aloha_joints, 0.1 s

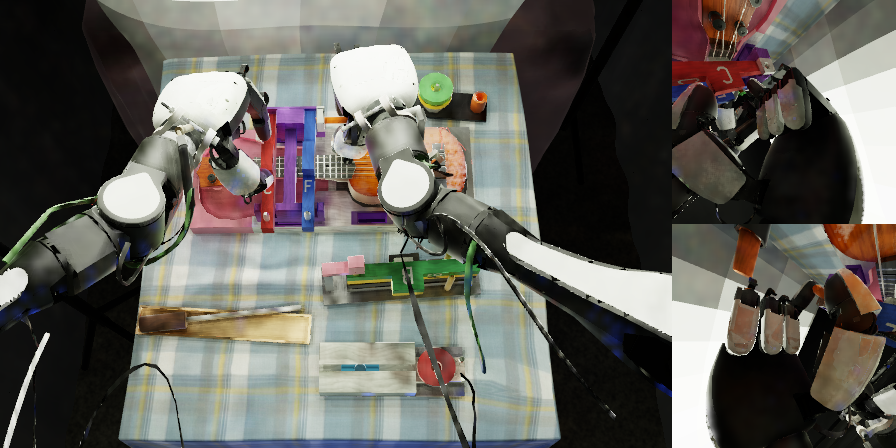R joints -21 -93 87 -101 -37 54, 582 10 66, 13 65 -75, -99 2 -15, 13, tips 41 94 68, 45 60 78, 26 79 3, 39 82 -12, 57 74 -22. L joints 21 -65 68 88 27 -57, 523 105 94, -1 -67 -75, 100 3 -4, 42, tips 22 -106 82, 23 -43 87, 19 -76 14, 35 -76 4, 52 -75 -7. Camera 151 -9 869, 34 3 -94, 1 -100 -3
[0.368, -1.138, 1.184, 1.539, 0.470, -1.001, 0.44, 0.022, -0.106, 0.082, 0.023, -0.043, 0.087, 0.019, -0.076, 0.014, 0.035, -0.076, 0.004, 0.052, -0.075, -0.007, -0.360, -1.625, 1.527, -1.766, -0.639, 0.944, 0.14, 0.041, 0.094, 0.068, 0.045, 0.060, 0.078, 0.026, 0.079, 0.003, 0.039, 0.082, -0.012, 0.057, 0.074, -0.022]

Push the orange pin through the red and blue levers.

[0.380, -1.150, 1.197, 1.540, 0.459, -1.003, 0.46, 0.022, -0.106, 0.082, 0.023, -0.043, 0.087, 0.019, -0.076, 0.014, 0.035, -0.076, 0.004, 0.052, -0.075, -0.007, -0.365, -1.612, 1.522, -1.770, -0.631, 0.952, 0.27, 0.041, 0.096, 0.069, 0.045, 0.059, 0.079, 0.026, 0.079, 0.003, 0.039, 0.082, -0.012, 0.057, 0.074, -0.022]
